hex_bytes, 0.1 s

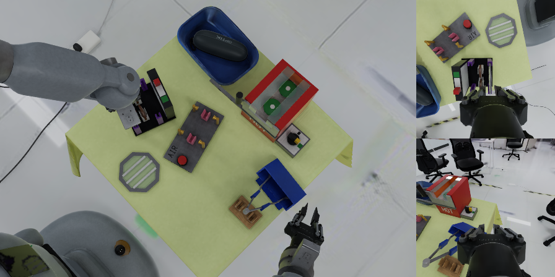R 261 1257 102, 33 67 67, 90 1 -44, 22. L -222 1282 385, -8 98 16, -90 0 -43, 23. Camera 1448, 0 98 22, 100 0 0

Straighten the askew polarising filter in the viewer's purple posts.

800800800800800800C7B80080780F7F97FE7FCC5B
